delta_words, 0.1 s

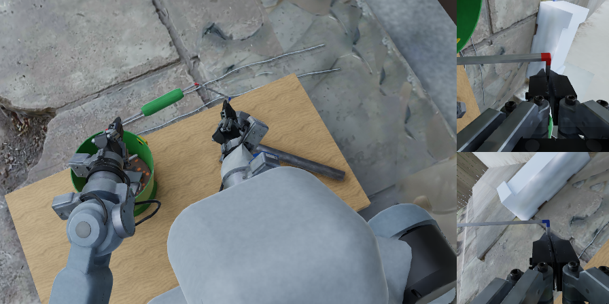R -5 1103 545, -15 30 94, 79 61 -7, 2. L -226 1062 486, -2 47 88, -33 -83 44, 3. Camera 1481, 0 93 37, 100 0 0

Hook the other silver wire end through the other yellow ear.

R right 0 tipaway 0 close 2 L right 0 tipaway 0 close 3
